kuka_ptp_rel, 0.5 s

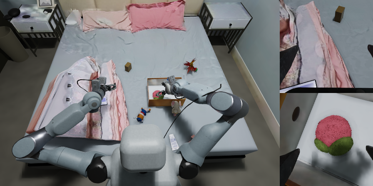R joints -99 -60 45 103 143 -24 -5, 550 -177 96, 37 30 -88, 38 -91 -14, 101. L joints 112 20 -101 -124 -140 30 -56, 543 215 288, 81 -12 -57, -13 -99 2, 101. Camera -92 5 1153, 53 -1 -85, -4 -100 -2

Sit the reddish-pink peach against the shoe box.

R: PTP_REL {A1 -0.32, A2 -1.08, A3 -0.69, A4 -0.26, A5 0.49, A6 0.69, A7 -0.69}
R: GRIP(101.0)
